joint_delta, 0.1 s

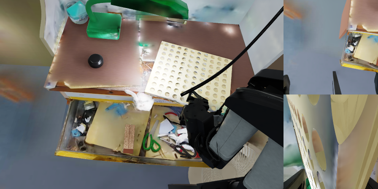R joints 30 114 10 71 40 116, 310 -257 -2, 88 -24 -42, -39 16 -91, 56. L joints 13 76 98 -84 7 12, 272 354 308, 47 -1 -88, -1 -100 1, 98. Camera 67 -9 545, 45 -12 -89, -13 -99 7

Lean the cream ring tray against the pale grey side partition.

R501514501527519501495
